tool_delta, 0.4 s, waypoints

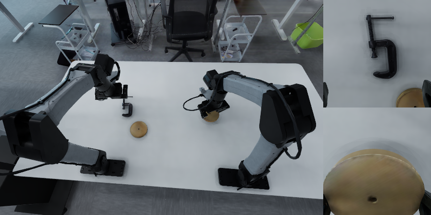R 223 673 356, 1 100 -6, 94 1 34, 90. L -248 577 410, 1 96 28, 100 -1 1, 98. Camera 723, -4 86 51, 100 4 0

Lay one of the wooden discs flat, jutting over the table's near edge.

R477457494499504485485 L495517544503495494500
